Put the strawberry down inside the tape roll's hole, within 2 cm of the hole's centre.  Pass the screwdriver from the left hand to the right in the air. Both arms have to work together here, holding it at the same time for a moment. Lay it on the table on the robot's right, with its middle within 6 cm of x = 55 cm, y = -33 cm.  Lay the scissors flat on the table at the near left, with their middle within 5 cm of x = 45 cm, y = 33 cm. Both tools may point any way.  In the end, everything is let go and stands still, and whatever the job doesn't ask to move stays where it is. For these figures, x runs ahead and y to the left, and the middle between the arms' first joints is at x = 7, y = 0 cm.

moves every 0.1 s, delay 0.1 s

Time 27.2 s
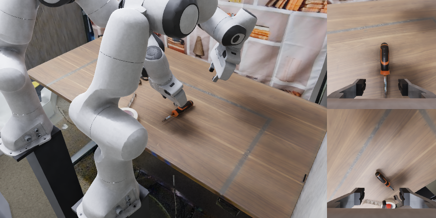C541 R556665492464593498506500400062e499563416 L512690479526594522567499426059e416566472

L513508498
L510507498
L507506499
L505505501
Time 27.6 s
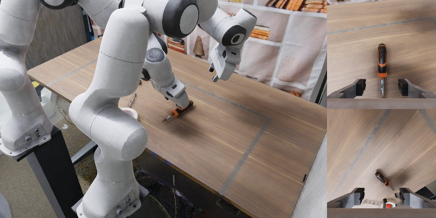C541 R556665492464593498506500400062e499563416 L515691478526594522566499425059e418568472

L503504501
L503504501
L503504501
L503503500
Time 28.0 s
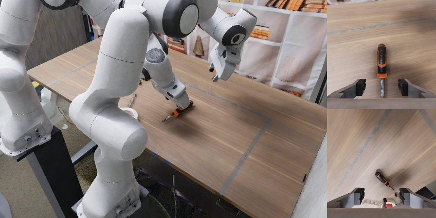C541 R556665492464593498506500400062e499563416 L515691479526594523567499425059e418568472

L502503500
hold
hold
hold
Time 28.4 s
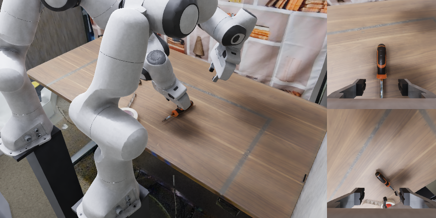C541 R556665492464593498506500400062e499563416 L515692478526594524567500426059e419569472

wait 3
L501505501
L503512503
L507523506
L510533507
L512536507
